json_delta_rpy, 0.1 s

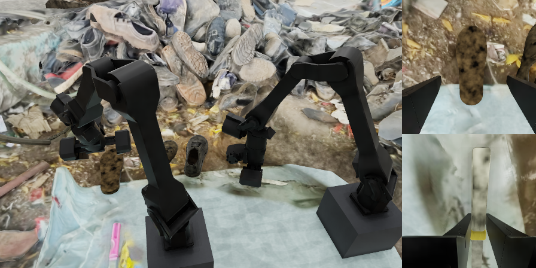R 225 -25 17, -2 -2 -100, 90 -43 -1, 14. L 310 427 120, 43 -2 -90, 1 -100 2, 86. Camera -357 253 721, 75 -14 -64, -19 -98 0

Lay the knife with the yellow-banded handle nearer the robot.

{"right": {"position": {"x": -0.8, "y": -0.9, "z": 0.1}, "grip": 0.00}}
